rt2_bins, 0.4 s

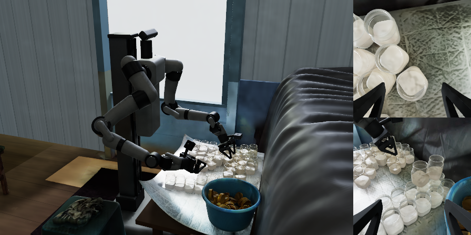R 355 -193 233, 56 79 -27, 82 -58 0, 74. L 484 143 128, 50 -10 -86, -20 -98 0, 68. Base. Camera 617 -1583 978, -24 91 -34, 97 26 0

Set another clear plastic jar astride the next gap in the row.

0 128 128 128 128 128 128 46 128 130 118 130 126 134 61 128 128 128
